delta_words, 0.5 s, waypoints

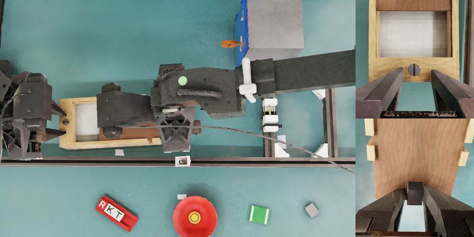R -12 734 137, -1 100 1, -6 -1 100, 16. L -232 729 124, 54 84 2, 4 0 -100, 29. Camera 804, -1 98 18, 100 1 0

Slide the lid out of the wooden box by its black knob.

R right 118 down 3 away 7 tipaway 0 close 16 L left 2 down 3 away 1 tipleft 1 close 1
